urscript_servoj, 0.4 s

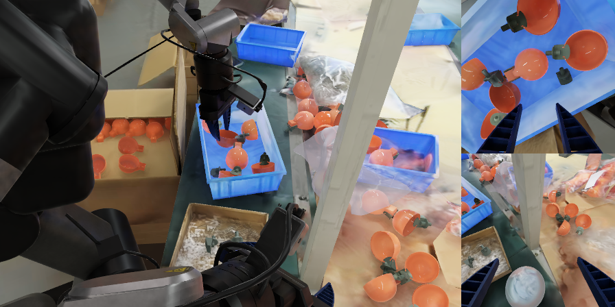R joints 47 -37 -46 -125 75 -59 33, 241 -405 259, 74 33 -59, 41 -91 0, 102. L joints -80 46 -87 -98 -104 -67 -109, 368 91 117, 6 -5 -100, -81 -58 -2, 43. Camera 14 -645 774, 34 66 -67, 89 -46 0
servoj([0.8144, -0.6386, -0.8090, -2.1793, 1.3155, -1.0245, 0.5763]) # right
rq_move(0) # right
servoj([-1.3961, 0.8084, -1.5125, -1.7074, -1.8166, -1.1649, -1.8952]) # left
rq_move(147) # left

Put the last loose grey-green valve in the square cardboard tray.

servoj([-1.4443, 0.6785, -1.5547, -1.6741, -1.7632, -1.2103, -2.2088]) # left
